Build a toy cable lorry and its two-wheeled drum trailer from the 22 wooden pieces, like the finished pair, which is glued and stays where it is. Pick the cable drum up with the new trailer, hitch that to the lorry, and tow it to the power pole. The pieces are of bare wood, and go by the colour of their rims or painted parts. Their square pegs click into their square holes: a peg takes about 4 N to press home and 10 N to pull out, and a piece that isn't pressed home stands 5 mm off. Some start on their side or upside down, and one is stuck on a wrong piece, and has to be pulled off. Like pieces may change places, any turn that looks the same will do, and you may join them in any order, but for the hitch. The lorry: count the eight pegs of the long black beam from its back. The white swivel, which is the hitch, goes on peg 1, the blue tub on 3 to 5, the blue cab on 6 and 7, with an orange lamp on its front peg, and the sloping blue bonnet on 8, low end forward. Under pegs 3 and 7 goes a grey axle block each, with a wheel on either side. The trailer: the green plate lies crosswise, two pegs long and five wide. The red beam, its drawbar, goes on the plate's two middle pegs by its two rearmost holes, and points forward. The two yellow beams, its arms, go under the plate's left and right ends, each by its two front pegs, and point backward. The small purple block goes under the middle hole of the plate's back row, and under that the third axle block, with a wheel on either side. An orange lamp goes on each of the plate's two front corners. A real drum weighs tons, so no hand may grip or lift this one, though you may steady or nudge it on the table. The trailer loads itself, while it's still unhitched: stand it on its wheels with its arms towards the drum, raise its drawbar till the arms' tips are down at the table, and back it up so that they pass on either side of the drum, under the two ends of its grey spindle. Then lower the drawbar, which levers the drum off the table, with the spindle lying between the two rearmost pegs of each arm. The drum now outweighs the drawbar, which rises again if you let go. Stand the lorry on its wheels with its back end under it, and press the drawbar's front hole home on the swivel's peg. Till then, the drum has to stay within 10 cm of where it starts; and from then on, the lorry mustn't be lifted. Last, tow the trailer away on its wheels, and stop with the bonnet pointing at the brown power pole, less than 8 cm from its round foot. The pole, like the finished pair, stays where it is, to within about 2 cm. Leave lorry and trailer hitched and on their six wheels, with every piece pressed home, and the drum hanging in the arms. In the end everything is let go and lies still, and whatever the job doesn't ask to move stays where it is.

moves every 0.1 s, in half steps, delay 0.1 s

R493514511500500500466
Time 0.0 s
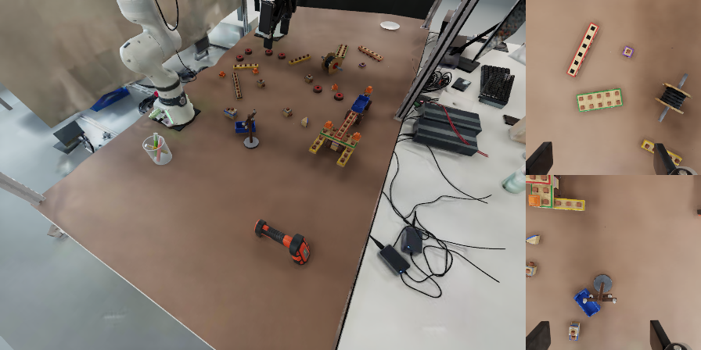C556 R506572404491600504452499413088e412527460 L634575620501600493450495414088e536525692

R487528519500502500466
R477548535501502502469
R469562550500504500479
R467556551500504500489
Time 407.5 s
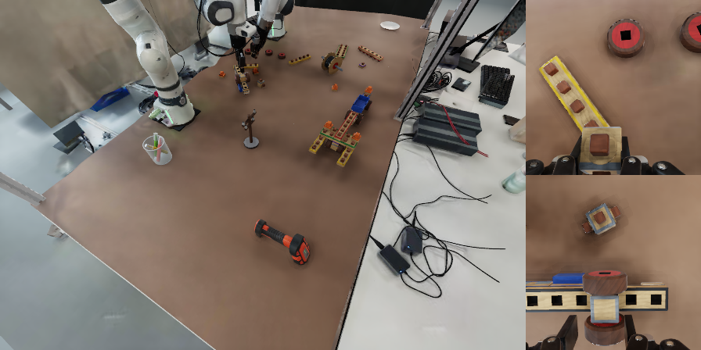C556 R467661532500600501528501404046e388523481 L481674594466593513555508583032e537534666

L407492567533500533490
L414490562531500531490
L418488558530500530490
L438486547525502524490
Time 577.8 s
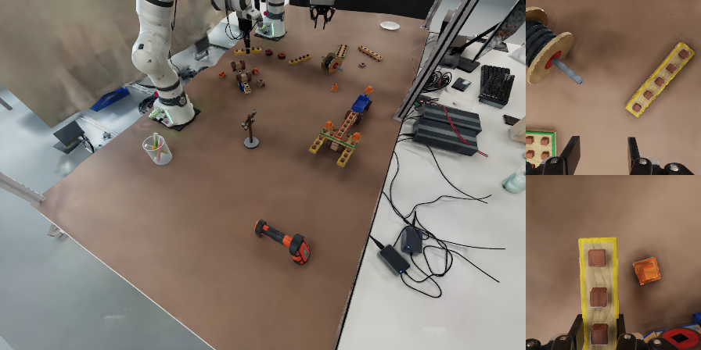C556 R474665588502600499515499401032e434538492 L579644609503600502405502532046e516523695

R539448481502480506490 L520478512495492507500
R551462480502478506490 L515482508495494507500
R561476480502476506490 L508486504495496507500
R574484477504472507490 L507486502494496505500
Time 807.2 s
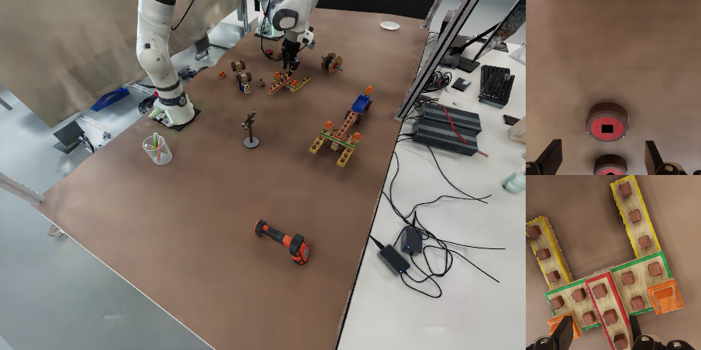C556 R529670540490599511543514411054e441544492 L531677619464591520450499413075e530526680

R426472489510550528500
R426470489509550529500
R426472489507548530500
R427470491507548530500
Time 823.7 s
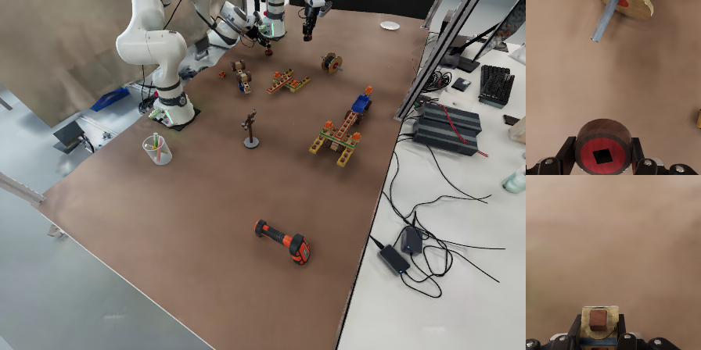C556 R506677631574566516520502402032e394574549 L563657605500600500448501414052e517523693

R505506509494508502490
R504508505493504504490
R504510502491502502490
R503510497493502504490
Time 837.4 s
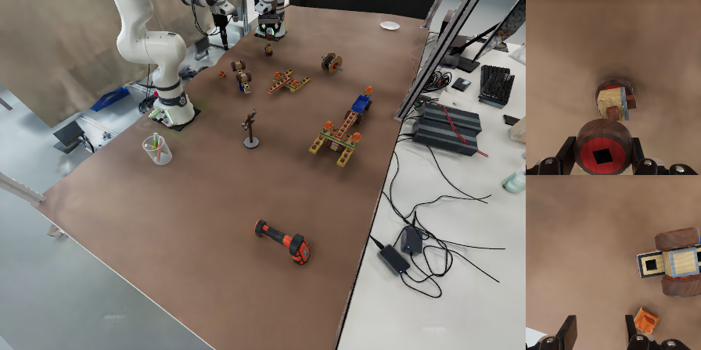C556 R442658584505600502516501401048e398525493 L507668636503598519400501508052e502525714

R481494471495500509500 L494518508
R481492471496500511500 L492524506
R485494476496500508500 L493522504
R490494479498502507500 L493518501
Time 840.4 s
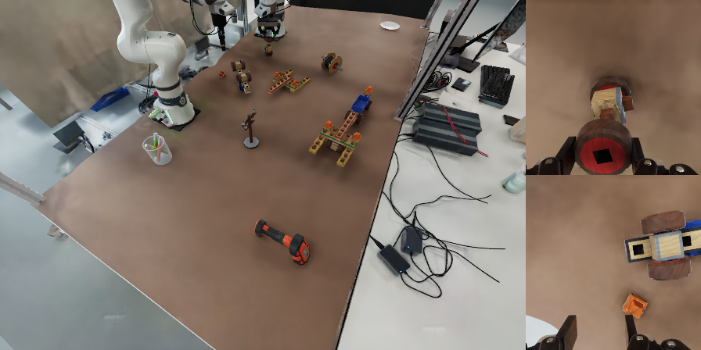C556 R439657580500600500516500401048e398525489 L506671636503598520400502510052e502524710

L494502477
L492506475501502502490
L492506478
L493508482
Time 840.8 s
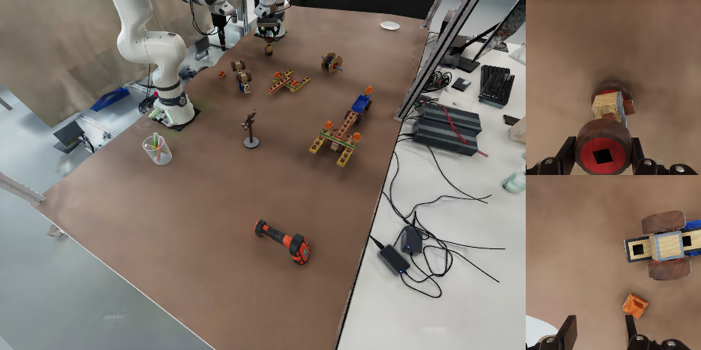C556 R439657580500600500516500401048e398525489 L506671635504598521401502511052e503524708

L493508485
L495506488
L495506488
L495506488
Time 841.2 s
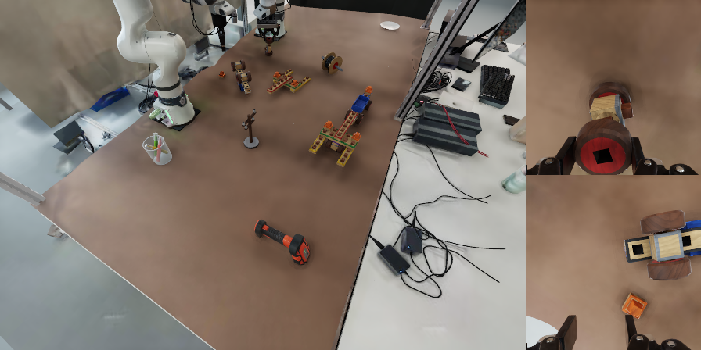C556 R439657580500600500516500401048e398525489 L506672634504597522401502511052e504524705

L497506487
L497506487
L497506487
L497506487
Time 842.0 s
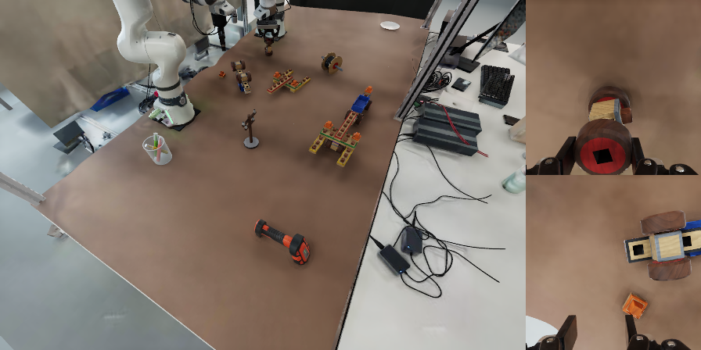C556 R439657580500600500516500401048e398525489 L505673633504598521401501511052e504524704

hold
hold
hold
hold
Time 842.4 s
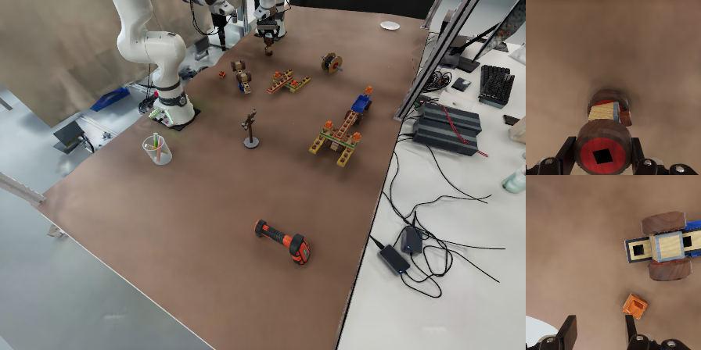C556 R439657580500600500516500401048e398525489 L505673633503598521401501511052e505523703

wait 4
L502498499
L500500500
hold
L500502500
hold
hold
hold
L500504500
hold
L500504500
L498504501
L498504501
hold
L500504500
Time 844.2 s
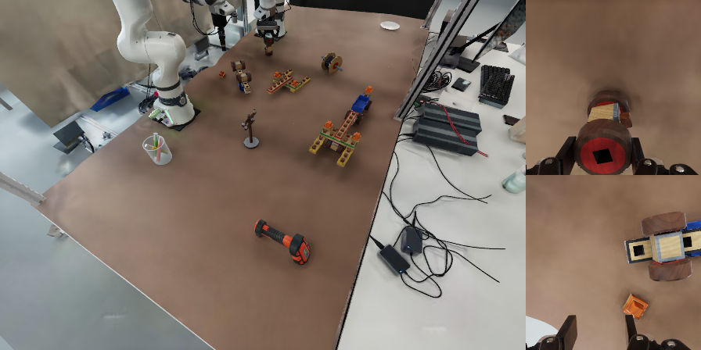C556 R439657580500600500516500401047e398525489 L505674633503598521401501511052e505523702

hold
hold
L500504500
hold
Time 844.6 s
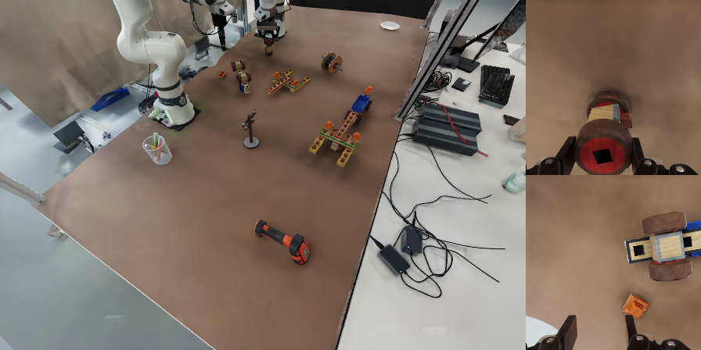C556 R439657580500600500516500401047e398525489 L505674633503598521401501511052e505523701

L500504500
hold
hold
hold
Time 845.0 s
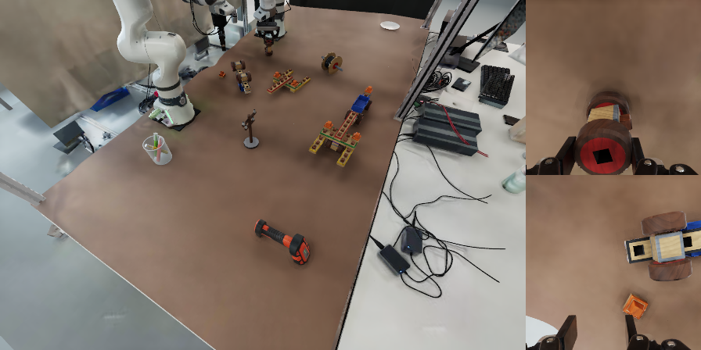C556 R439657580500600500516500401047e398525489 L505675633503598521401501511052e505523701

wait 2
L501502502
L501504502
L501508502
L501508502
L501510502
L501510502
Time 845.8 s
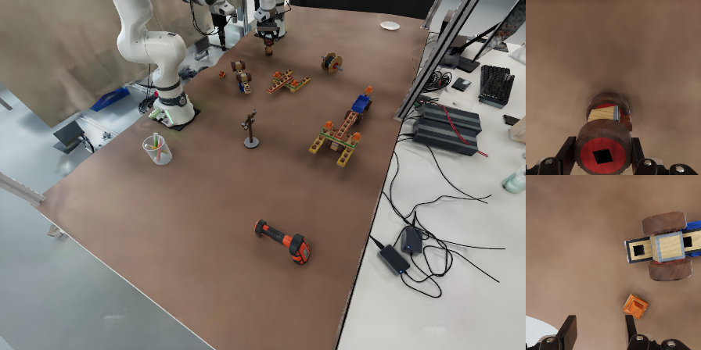C556 R439657580500600500516500401047e398525489 L505675632504598521401501511052e506523700

L500512503
L499514506
L499516508
L499518511
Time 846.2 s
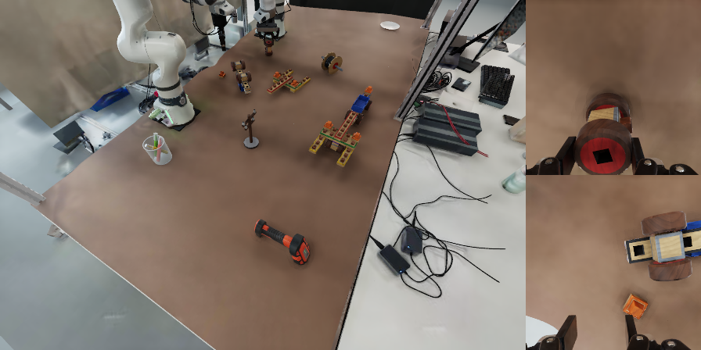C556 R439657580500600500516500401047e398525489 L505676632504598521401501511052e506523699

L499520514503500503490
L499520514
L499520514
L499520514
L499520514
L499520514
L500518513
L499514511
L499510508503500500490
L499506506
L499504506
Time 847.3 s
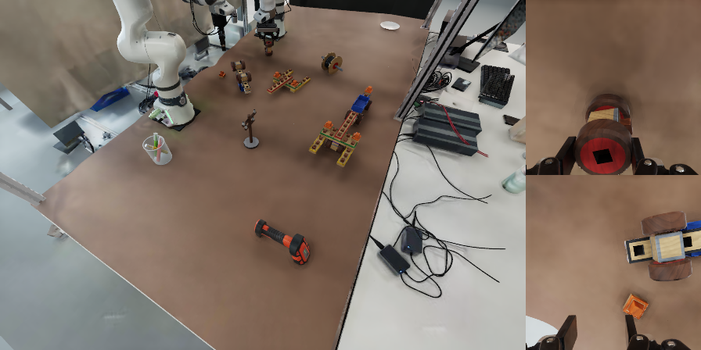C556 R439657580500600500516500401047e398525489 L505677632504598521401502511052e506523698

L500500503
L500496503
L500492503
L500490503
L500486503
L500486503
L500486503
L500486503
L501486504
L501486504
L501488504
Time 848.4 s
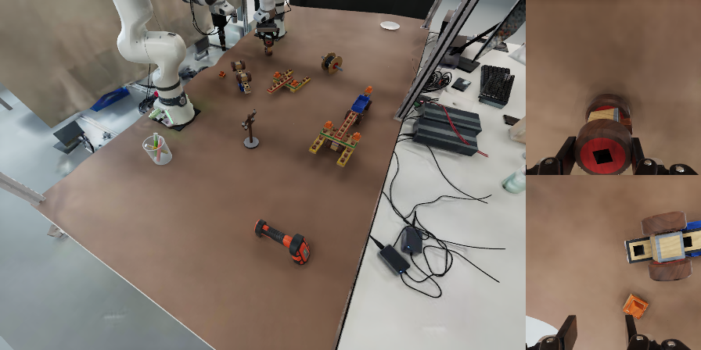C556 R439657580500600500516500401047e398525489 L505676633504598522401502511052e506523699

L500492503
L498496501
hold
L497502503
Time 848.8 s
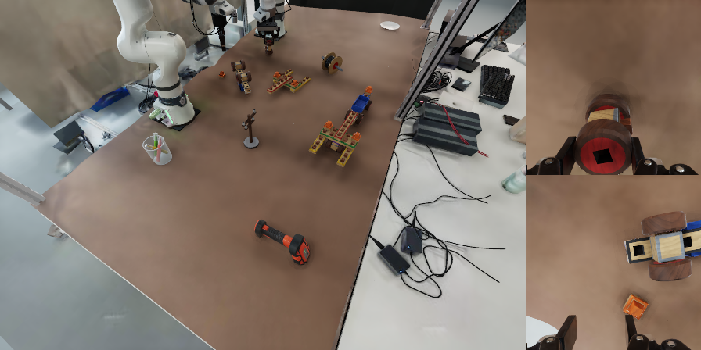C556 R439657580500600500516500401047e398525489 L506675633504597522401502510052e505523700

L497502503
L497502503
L497502503
hold
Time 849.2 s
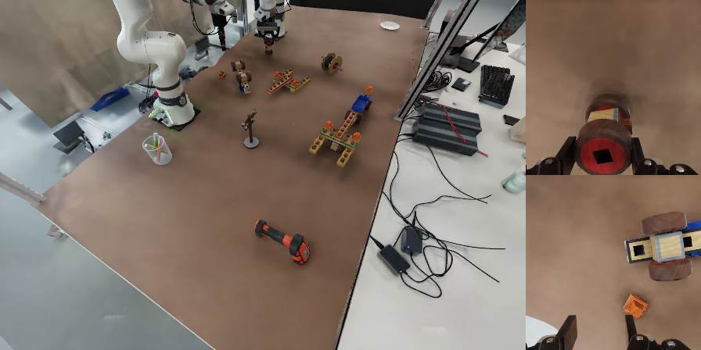C556 R439657580500600500516500401047e398525489 L505674633504597522401501511052e505523700

hold
hold
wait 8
R518502493500496500506
R534502487500492500506
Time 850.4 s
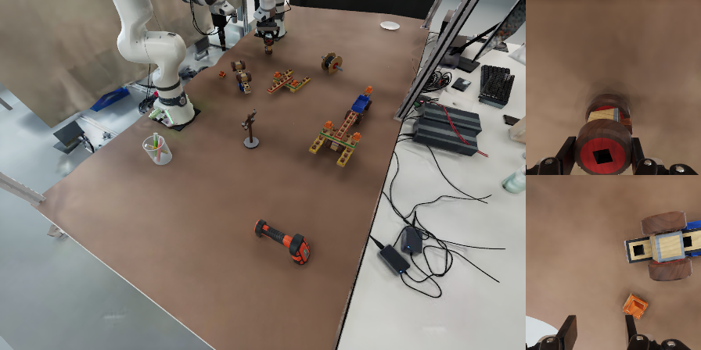C556 R439657580500600500516500401048e398525489 L505675633504597522401501511052e505523700

R560504478500486500500
R582506470500480500500
R581506472500480500500
R588506471500480500500
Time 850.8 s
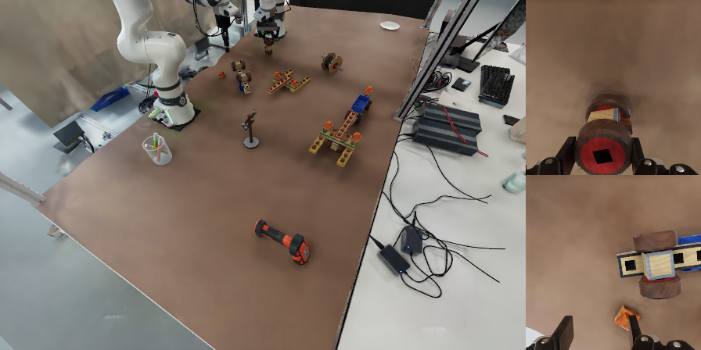C556 R446658577500600500519500402053e399525489 L505675633504597522401501511052e505523700

R589506472500478500500
R598504473500476500500
R578504481500480500500
R581504482500478500500
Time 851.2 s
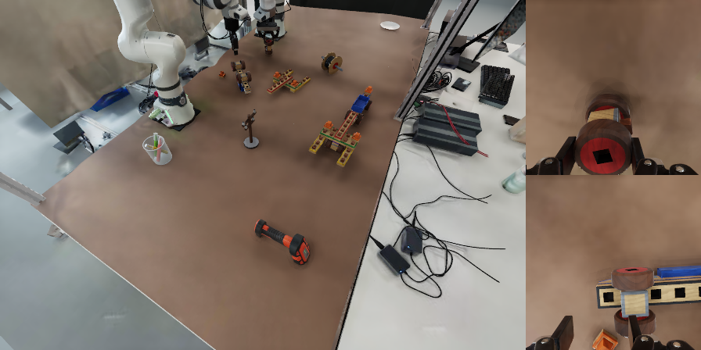C556 R459659571500600500528500404053e401525491 L505675633504597522401501511052e505523700

R584504479500478500500
R594506476498476501500
R580504480498480501500
R584506479498480501500
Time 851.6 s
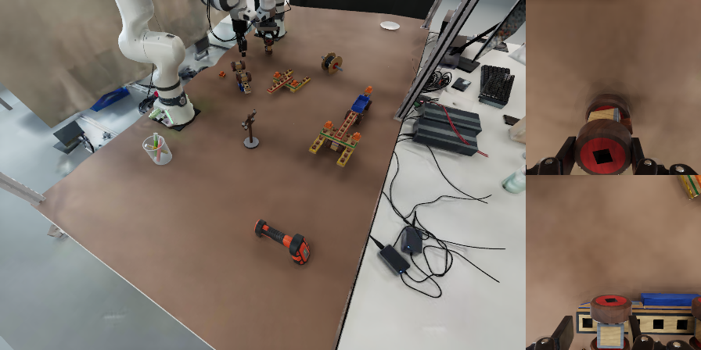C556 R468659567500600501535501406053e403526493 L505675633504597522401501511052e505523700

R586506478498478501500
R593506474498474501500
R579504479498478501500
R582506476498478501500
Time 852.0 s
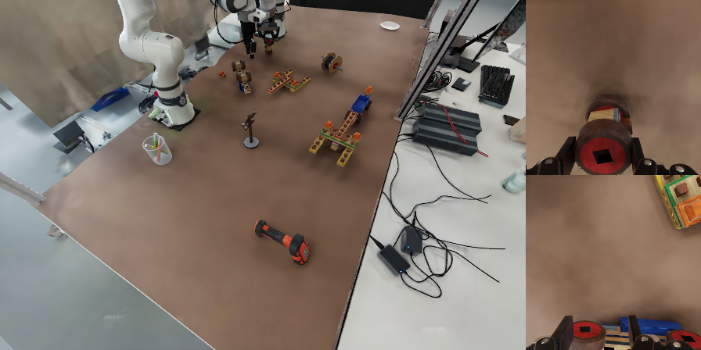C556 R480660563501600501542501409053e406528496 L505675633504597522401501511052e505523700

R584506476497478503500
R593506474497476503500
R576504478498480504500
R579506476497480505500
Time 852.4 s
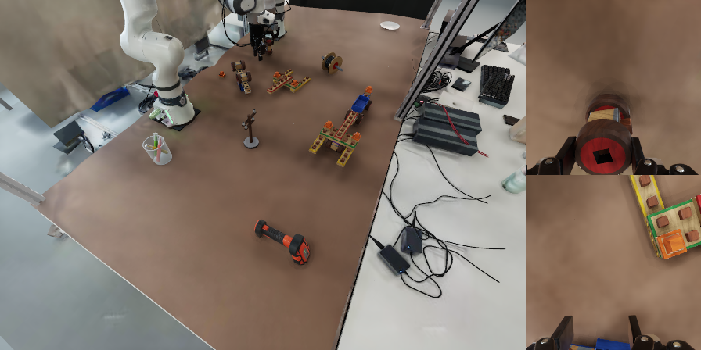C556 R493661559502600501550500413053e410530500 L505675633504597522401501511052e505523700

R580506475497478505500
R589506472497476505500
R571504479497480505500
R573506478498478507500
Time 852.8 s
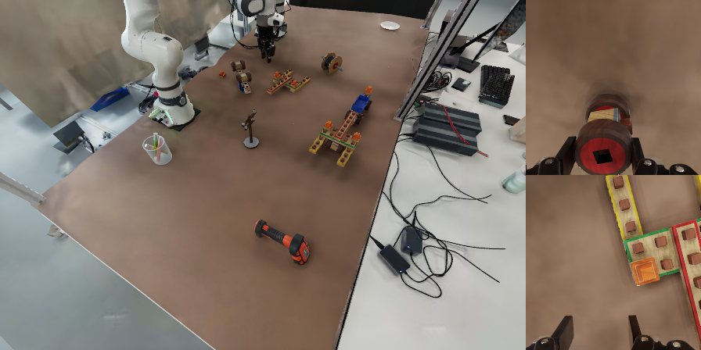C556 R502662555503600501555499417053e414532503 L505675633504597522401501511052e505523700

R576508478498476507500
R587508477499474506500
R571506482499478506500
R573508481499478508500
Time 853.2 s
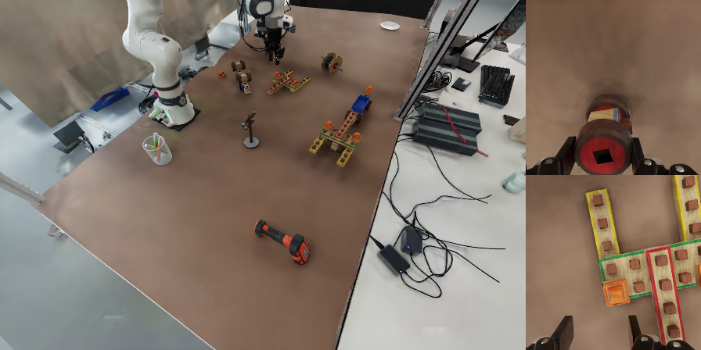C556 R513663550503600500562498422053e419535506 L505675633504597522401501511052e505523700

R571508482499478508500
R571508485501478507500
R559506490501482507500
R550508492501484507500
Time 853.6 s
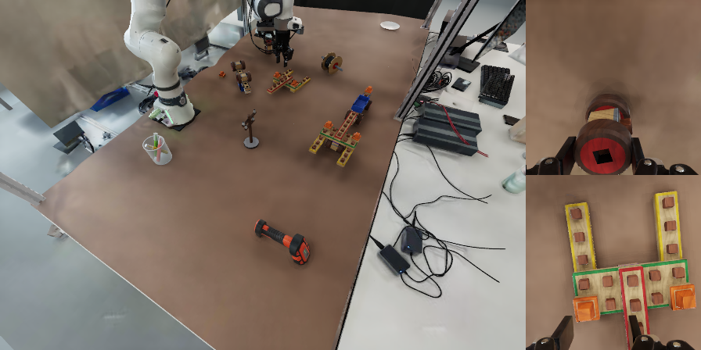C556 R523664546503600500568498426053e424539507 L505675633504597522401501511052e505523700

R543506495501484507500
R537506498501486507500
R533506496501486507500
R527504498501488507500
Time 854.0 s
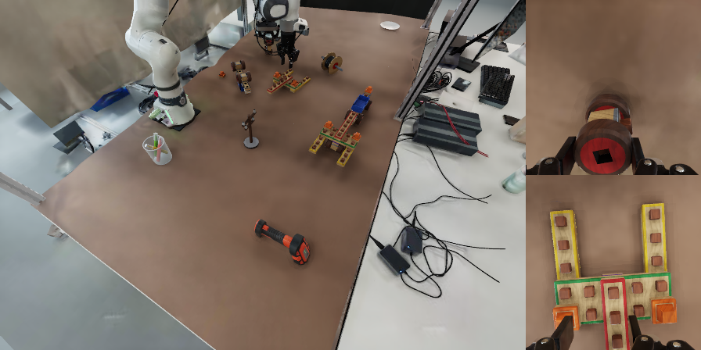C556 R530665544503600499571497430053e429542509 L505675633504597522401501511052e505523700

R521504500502490509500
R515508503504490507500
R511512504504492507500
R510516502502492506500
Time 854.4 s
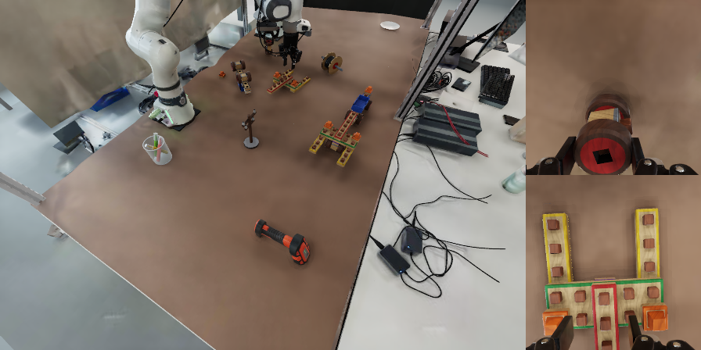C556 R532666543502600499572497431053e430543509 L505675633504597522401501511052e505523700

R508516504502492506500
R508512504502492506500
R508506506504492505500
R509502505504494505500
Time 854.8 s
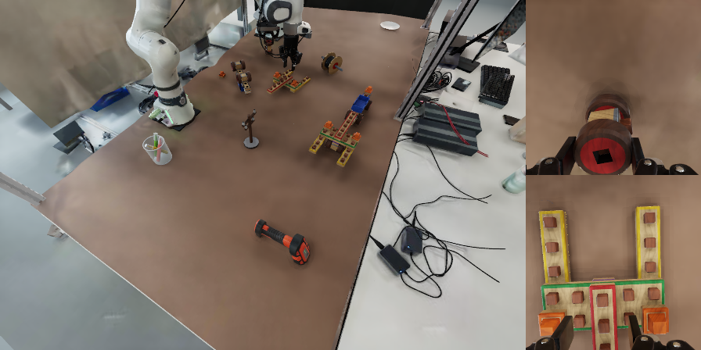C556 R532668543502600498573498431053e431544510 L505675633504597522401501511052e505523700

R508500506504494505500
R508500506504494505500
R507500505504494505500
R505500503502494506500
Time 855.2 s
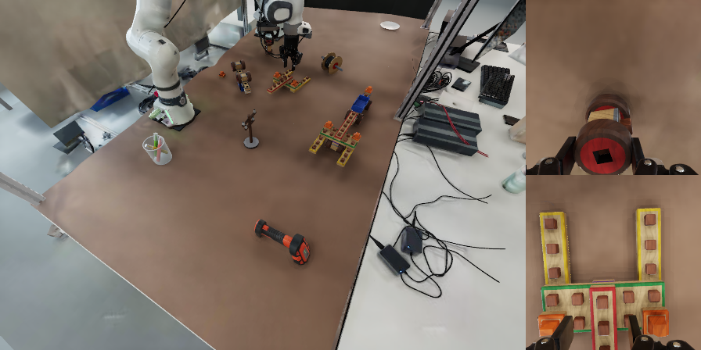C556 R533668544502600499573498432053e432545510 L505675633504597522401501511052e505523700

R503500500501496504500
hold
hold
R497500503
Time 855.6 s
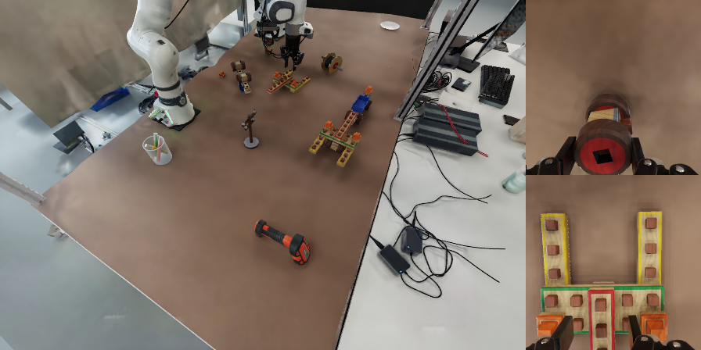C556 R534668544500600500575500433053e433546509 L505675633504597522401501511052e505523700

hold
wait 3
R496512498
R495526497
R495538497
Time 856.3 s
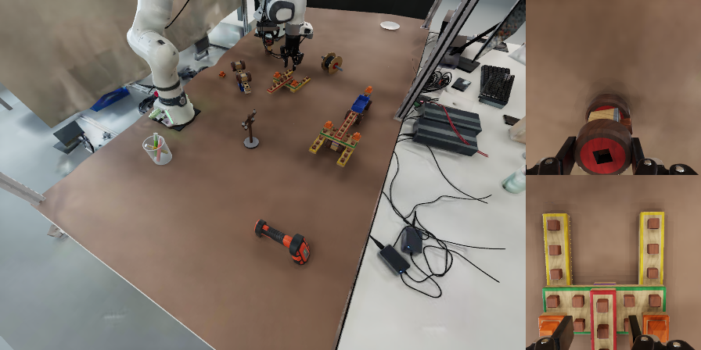C556 R533669544499600500575501434053e434546510 L505675633504597522401501511052e505523700

R495546497
R499546498
R503544497
R504530499
